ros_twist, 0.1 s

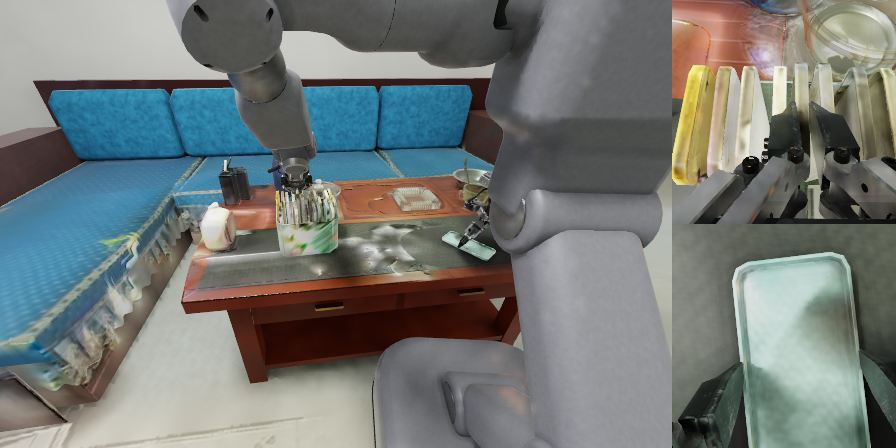R 284 -11 17, 24 24 -94, 70 -71 0, 73. L 305 566 174, 68 17 -71, 24 -97 0, 9. Camera -485 389 550, 85 5 -53, 6 -100 0

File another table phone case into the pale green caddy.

right_twist: {linear: {x: -0.004, y: 0.009, z: 0.049}, angular: {x: -0.04, y: 0.05, z: 0.05}}
right_gripper: {position: 0.060}
left_twist: {linear: {x: 0.003, y: -0.002, z: -0.001}, angular: {x: 0.00, y: 0.00, z: 0.00}}
left_gripper: {position: 0.020}
